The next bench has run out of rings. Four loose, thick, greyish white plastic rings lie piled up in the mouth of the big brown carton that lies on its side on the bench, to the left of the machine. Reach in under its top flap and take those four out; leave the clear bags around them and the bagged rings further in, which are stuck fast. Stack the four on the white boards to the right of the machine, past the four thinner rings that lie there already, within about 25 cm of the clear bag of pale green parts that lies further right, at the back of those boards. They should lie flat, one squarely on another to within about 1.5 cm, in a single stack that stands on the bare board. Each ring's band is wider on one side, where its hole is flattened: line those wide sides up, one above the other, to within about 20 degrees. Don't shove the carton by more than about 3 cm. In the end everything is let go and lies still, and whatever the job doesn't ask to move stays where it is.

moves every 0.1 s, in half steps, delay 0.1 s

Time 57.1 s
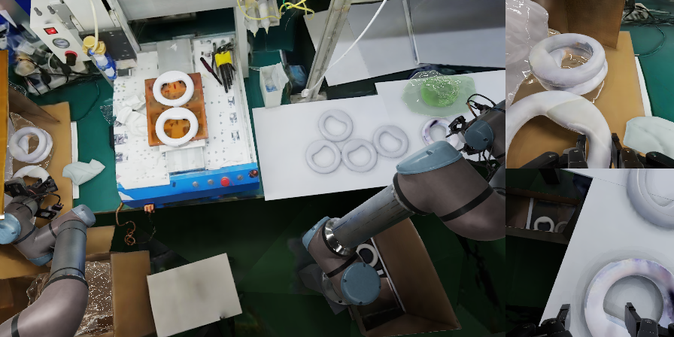C574 R688792361497600501456498590060 L315795327483575564597500526028

L502486501
L502488501
L502490501
L502492501
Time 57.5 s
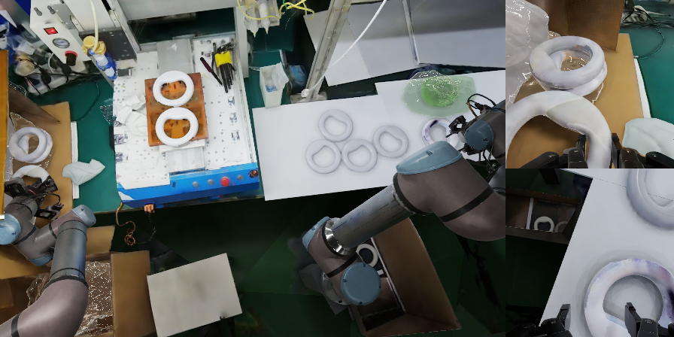C574 R688792361497600501456498590060 L315794327482574565597500526028

L502494501
L502494501
L500496500
hold
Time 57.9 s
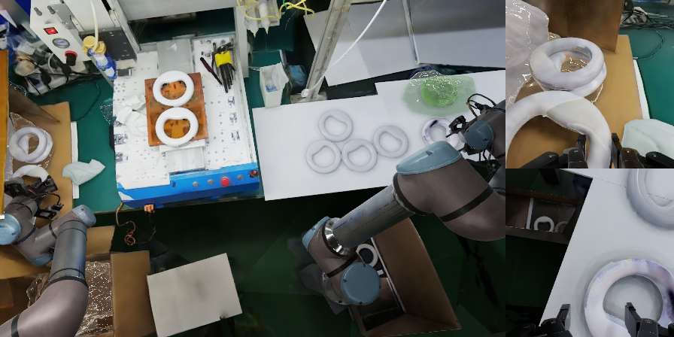C574 R688792361497600501456498590060 L315793327482574565597500526028

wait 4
R490490503500496500500
R464464510500486500500
R420424518500470500500
R364378524501452498500
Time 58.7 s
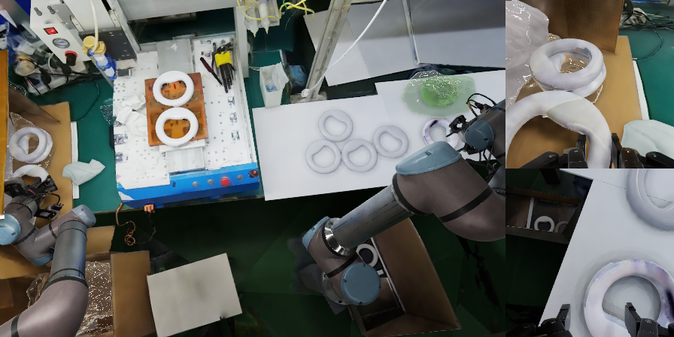C574 R688791361497600501455498589060 L315793327482574565597500526028

R306332523501434498500
R333358516501444498500
R291332502501430498500
R341378496500448500500
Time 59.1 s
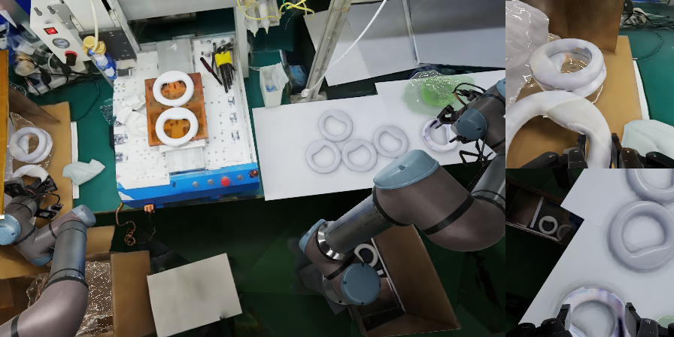C574 R672776364498600501438498578060 L315793327482574565597500526028

R290348478500430500500
R337386477500446500500
R278354452501428498500
R328388456501444498500
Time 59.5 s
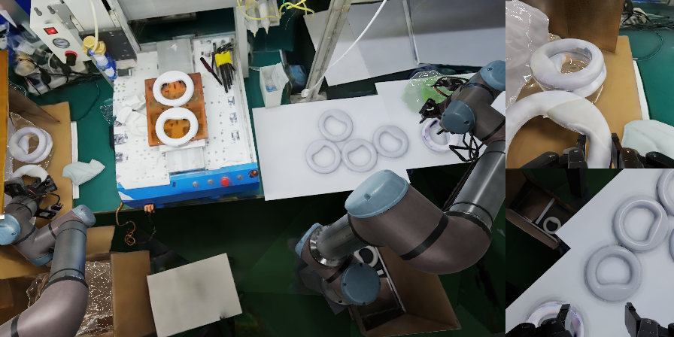C574 R647757363498600501418498557060 L315793327482574565597500526028

R273362422501424498500
R324396433498442499500
R273376394498422499500
R326408412498440499500
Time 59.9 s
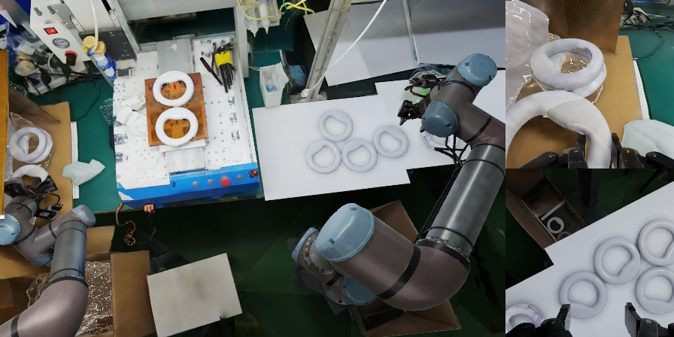C574 R623741356498600501406498533060 L315793327482574565597500526028

R283392368501422498500
R334422392500440500500
R301412345501422498500
R351438377500440500500
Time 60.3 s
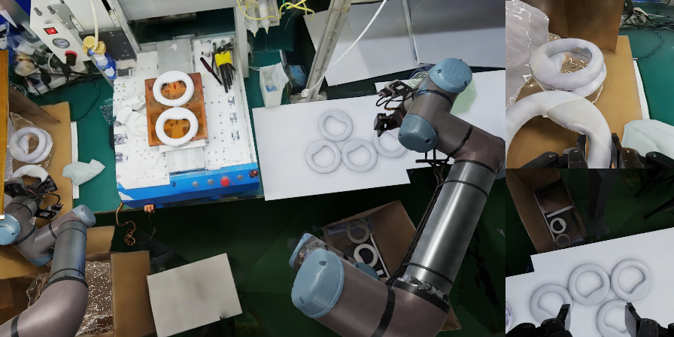C574 R599728343499600501400499505060 L315793327482574565597500526028

R325434333499426497500
R317438297499416497500
R354454329499430497500
R355462306498424499500
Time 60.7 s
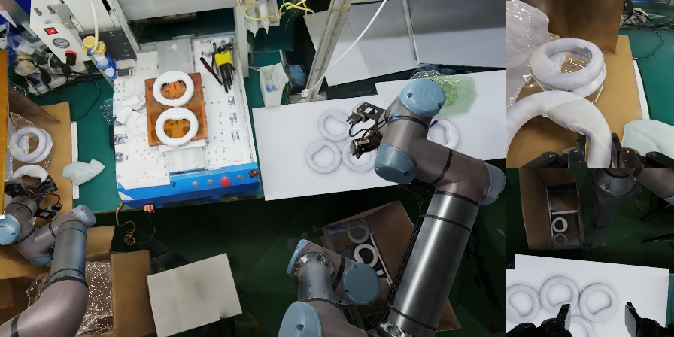C574 R578720324499600500403499474060 L315793327482574565597500526028

R370472301498426499500
R383482300498426499500
R403490316500434500500
R430498355500450500500
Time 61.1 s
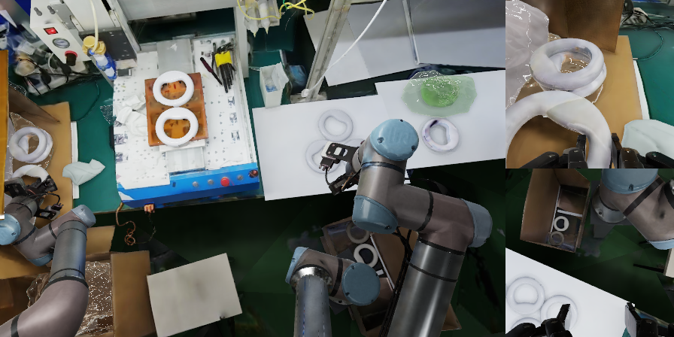C574 R564716304500600500414500449060 L315793327482574565597500526028

R456502403500466500500
R475502443500480500500
R488502471500490500500
R495502485
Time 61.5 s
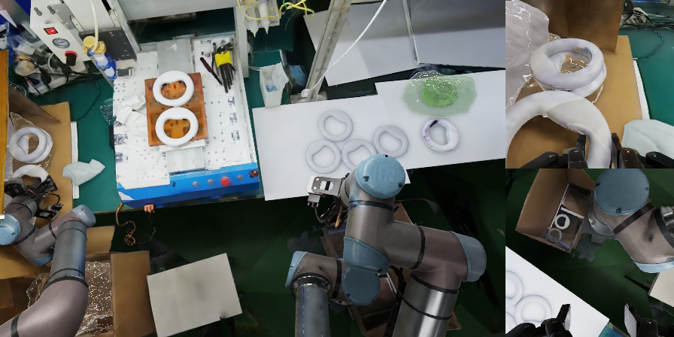C574 R555715287500600500426500433060 L315793327482574565597500526028

R498502493
R499502497
hold
hold
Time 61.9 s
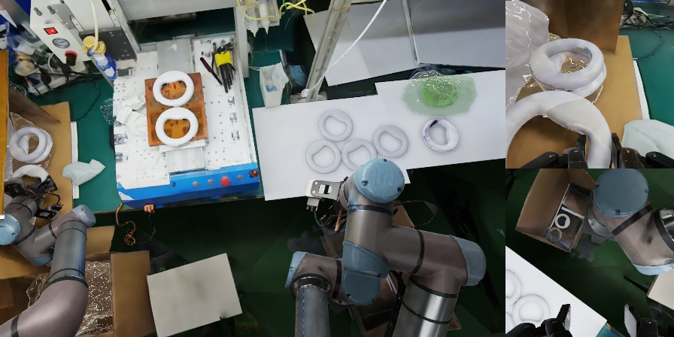C574 R555715286500600501427500432060 L315793327482574565597500526028

hold
L508496497504500501490
L526484489508504501490
L554468476515508500490
L590442458524514499490
L627420438532520500490
L662400411541524499490
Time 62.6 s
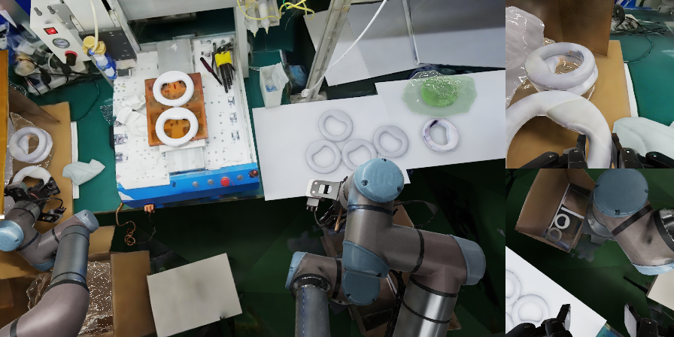C574 R555715286500600500427500432060 L321790325484570570597499523028

L693384386545528500490
L658406405536524501490
L674398384538526502490
L691394364540530503490
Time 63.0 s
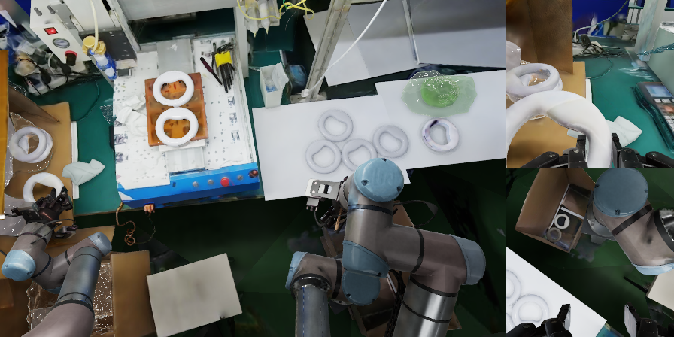C574 R555715286500600500427500432060 L338779315491559581599496514028

L653414388532524502490
L672406368535526503490
L682404352535528503490
L645424381527522502490
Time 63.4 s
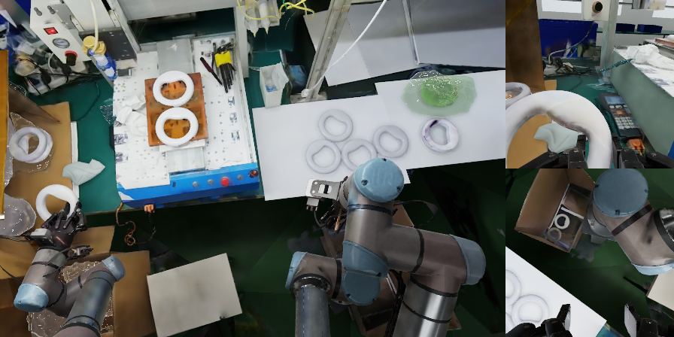C574 R555715286500600500427500432060 L361767299501544590600496501028

L654424369528524505490
L647428371526522504490
L639434376524522505490
L614446396520518504490
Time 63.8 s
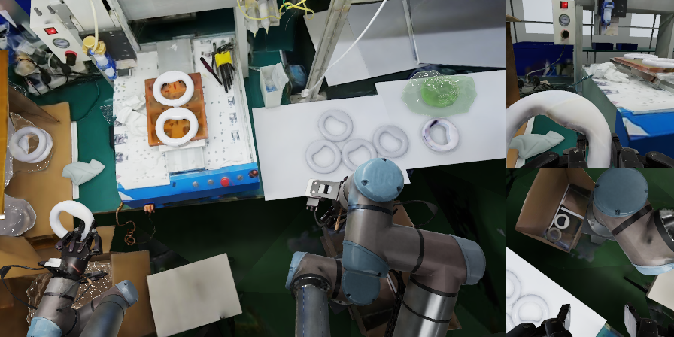C574 R555715286500600500427500432060 L379758283509533594600498491028

L578464427514512503490
L547478456508508501490
L526488478
L513494490
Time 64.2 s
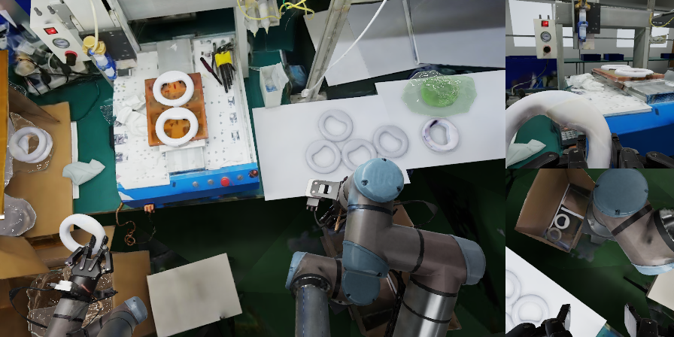C574 R555715286500600500427500432060 L390753273514527595599500485028

L506496496
L503498497
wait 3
L505498504
L513498516497504501490
L529498535495510502490
L552500559493516502490
